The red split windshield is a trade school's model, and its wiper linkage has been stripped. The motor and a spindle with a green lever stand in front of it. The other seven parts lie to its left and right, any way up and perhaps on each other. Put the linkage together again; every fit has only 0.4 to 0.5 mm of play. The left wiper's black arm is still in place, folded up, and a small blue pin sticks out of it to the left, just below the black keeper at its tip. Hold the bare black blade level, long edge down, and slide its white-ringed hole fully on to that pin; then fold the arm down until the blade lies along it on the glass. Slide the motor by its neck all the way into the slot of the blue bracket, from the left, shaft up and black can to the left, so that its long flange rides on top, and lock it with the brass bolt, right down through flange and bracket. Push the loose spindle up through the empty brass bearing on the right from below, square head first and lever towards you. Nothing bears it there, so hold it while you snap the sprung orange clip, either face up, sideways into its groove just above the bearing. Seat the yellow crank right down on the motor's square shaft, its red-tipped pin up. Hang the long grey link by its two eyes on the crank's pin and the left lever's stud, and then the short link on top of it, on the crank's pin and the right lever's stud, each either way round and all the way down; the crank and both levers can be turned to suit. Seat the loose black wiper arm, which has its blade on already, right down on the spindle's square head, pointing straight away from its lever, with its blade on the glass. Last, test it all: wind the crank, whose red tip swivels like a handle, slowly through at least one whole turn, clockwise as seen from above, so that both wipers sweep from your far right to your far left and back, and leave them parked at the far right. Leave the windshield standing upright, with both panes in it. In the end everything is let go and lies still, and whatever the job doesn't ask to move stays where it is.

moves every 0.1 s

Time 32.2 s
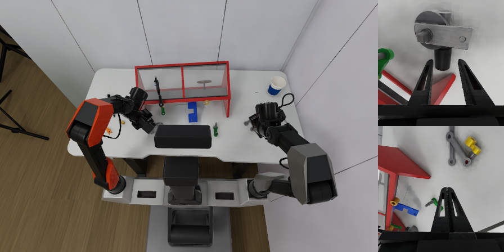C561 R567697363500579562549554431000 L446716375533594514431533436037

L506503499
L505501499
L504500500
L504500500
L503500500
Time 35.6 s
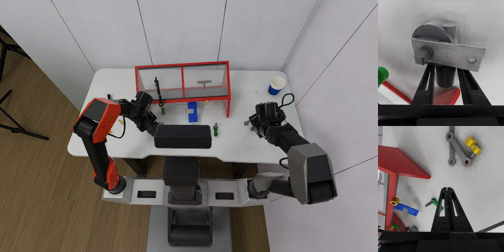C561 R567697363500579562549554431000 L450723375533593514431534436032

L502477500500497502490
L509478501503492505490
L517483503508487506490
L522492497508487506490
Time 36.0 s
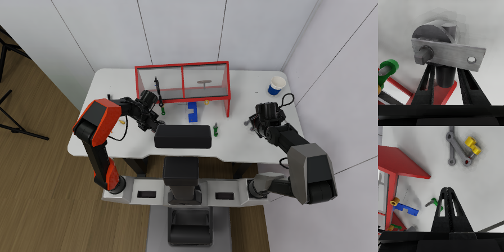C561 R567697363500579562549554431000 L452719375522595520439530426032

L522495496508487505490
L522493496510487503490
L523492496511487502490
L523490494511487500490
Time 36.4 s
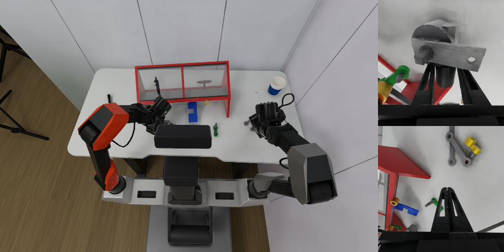C561 R567697363500579562549554431000 L459717373510593536456536418032

L523489493512487498490
L524488494513488496490
L525487493513489495490
L523488494513490494490
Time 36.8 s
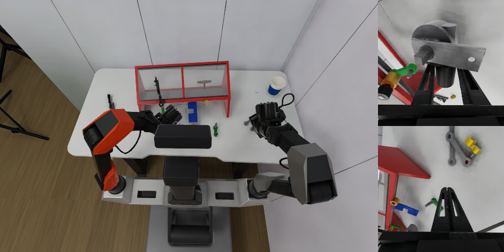C561 R567697363500579562549554431000 L466714370505585552474551418032

L523489495514490492490
L523492500514490491490
L522495504513491490490
L516502517511494492490
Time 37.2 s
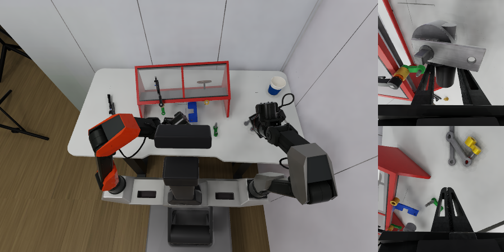C561 R567697363500579562549554431000 L474713372507574567493567426032

L510508528509496494490
L504509530507496495490
L498508529506496497490
L496506525505498498490
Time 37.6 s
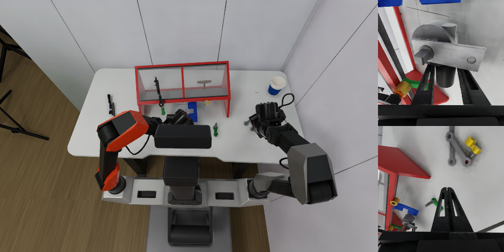C561 R567697363500579562549554431000 L476717381508568573499573432032

L496504522504498498490
L496503518503498498490
L498501515503499498490
L499500513502499498490
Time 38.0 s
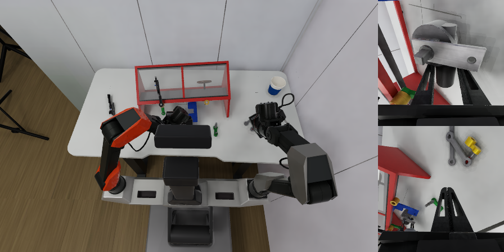C561 R567697363500579562549554431000 L475720387508566575501575434032

L499498510
L503496507
L508493505503500499490
L510493503503500499490
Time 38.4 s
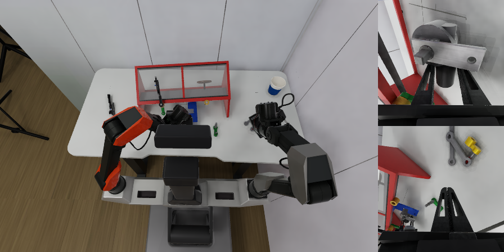C561 R567697363500579562549554431000 L475721389507566575502575434032

L510493502
L510493501
L507493502
L504494501
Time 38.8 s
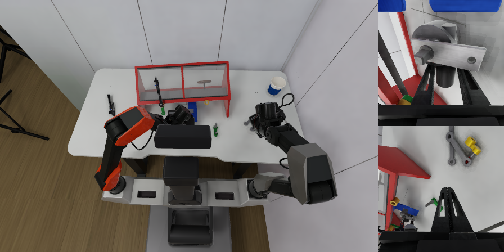C561 R567697363500579562549554431000 L477721390507565575501575434032

L503494501
L503494501
L503494501
L503494501
L502495501
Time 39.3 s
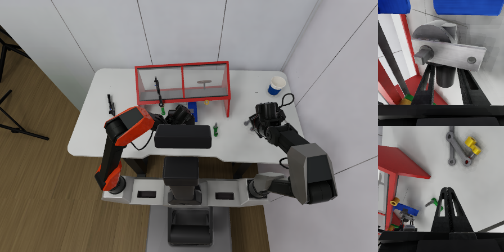C561 R567697363500579562549554431000 L477720390508565576502576435032

L501497500
hold
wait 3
L502500500
L505500501500499499490
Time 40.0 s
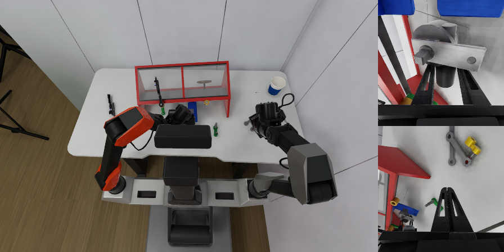C561 R567697363500579562549554431000 L478719390508564576502576436032

L506501501
L506502501
L506502500
L507501500
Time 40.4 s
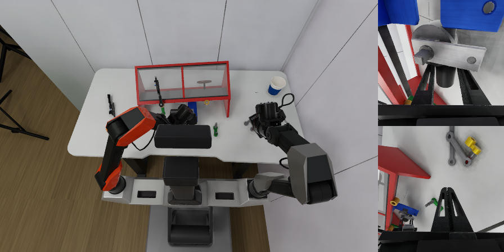C561 R567697363500579562549554431000 L480719390508564576503576436032

L507501500
L507501500
L508500500
L508500500
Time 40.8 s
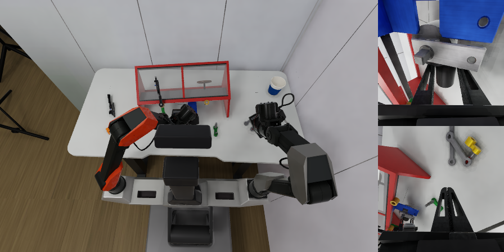C561 R567697363500579562549554431000 L482719390507564576503576435032

L510500500
L512500501
L513500501
L512500501
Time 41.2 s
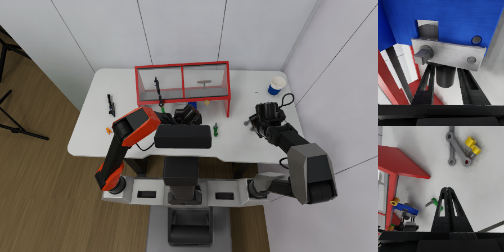C561 R567697363500579562549554431000 L486719390507565576503576435032

L509500501
L509500501
L509500501
L509500501
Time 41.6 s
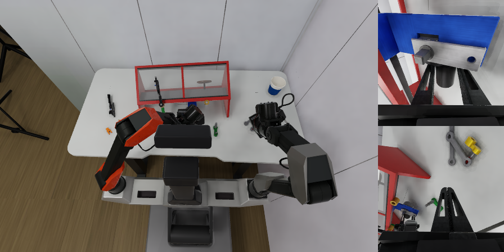C561 R567697363500579562549554431000 L489719390508564576503576435032

L506500501
L503500501
hold
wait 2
L501500501500500499514
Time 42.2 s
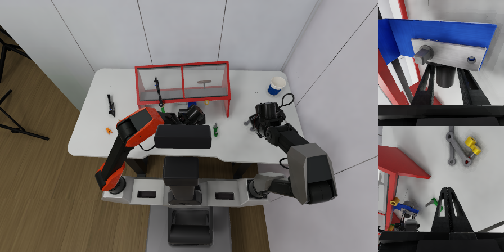C561 R567697363500579562549554431000 L490719390508564576503576435032

L501500500500500499508
L501500501500500499506
L499503499
L498503499
L498503499
L495491485499500502500
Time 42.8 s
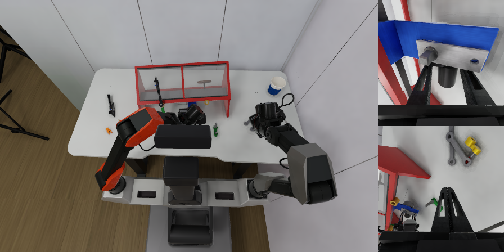C561 R567697363500579562549554431000 L490718390508564576504576436039

L492480472
L482482472496502506500
L471493480493504510500
L467503488493502511500
